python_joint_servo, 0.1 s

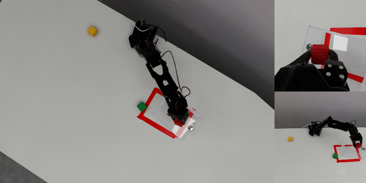R joints -50 34 -43 60 -144, 225 256 109, 41 49 -77, 0 -85 -53, 31. Camera 233 91 1007, -6 -3 -100, -39 92 0
arm.servo_j([-0.864, 0.585, -0.752, 1.045, -2.507])
arm.gripper.move(0.031)

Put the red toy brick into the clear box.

arm.servo_j([-0.864, 0.590, -0.471, 0.797, -2.506])
arm.gripper.move(0.000)
